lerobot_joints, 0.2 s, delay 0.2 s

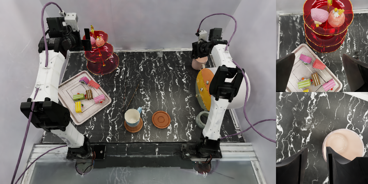R joints -9 133 122 -39 -21 -21, 580 -355 122, 65 24 -72, 33 -94 -2, 35. L joints 3 98 108 -43 5 2, 471 312 327, 85 -4 -53, -4 -100 1, 94. Camera -125 9 848, 51 2 -86, 0 -100 -2
{"right_j1.pos": -8.6, "right_j2.pos": 133.4, "right_j3.pos": 122.2, "right_j4.pos": -39.0, "right_j5.pos": -20.8, "right_j6.pos": -20.8, "right_grip.pos": 37, "left_j1.pos": 3.1, "left_j2.pos": 97.8, "left_j3.pos": 108.1, "left_j4.pos": -42.7, "left_j5.pos": 4.6, "left_j6.pos": 1.9, "left_grip.pos": 99}

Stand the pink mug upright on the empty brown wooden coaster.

{"right_j1.pos": -9.2, "right_j2.pos": 134.0, "right_j3.pos": 123.1, "right_j4.pos": -37.5, "right_j5.pos": -22.1, "right_j6.pos": -21.5, "right_grip.pos": 36, "left_j1.pos": 3.1, "left_j2.pos": 97.8, "left_j3.pos": 108.1, "left_j4.pos": -42.7, "left_j5.pos": 4.6, "left_j6.pos": 1.9, "left_grip.pos": 100}
